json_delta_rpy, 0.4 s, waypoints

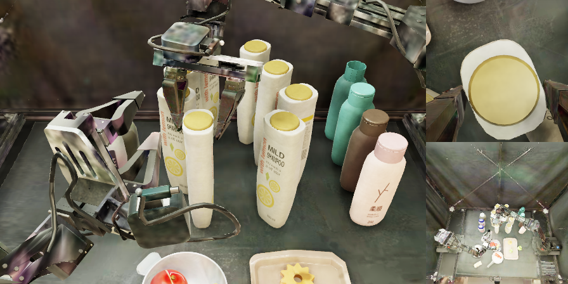R 158 16 198, -46 15 -87, 32 95 -1, 52. L 66 73 285, 90 -42 6, 3 21 98, 52. Camera -303 -12 577, 75 2 -66, 1 -100 -1

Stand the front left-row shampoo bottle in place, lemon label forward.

{"right": {"position": {"x": -2.9, "y": 1.3, "z": 3.5}, "rotation": {"roll": -0.1, "pitch": -0.9, "yaw": 0.7}, "grip": 0.18}, "left": {"position": {"x": -0.4, "y": 0.1, "z": 0.5}, "rotation": {"roll": -0.2, "pitch": 0.0, "yaw": -0.2}}}
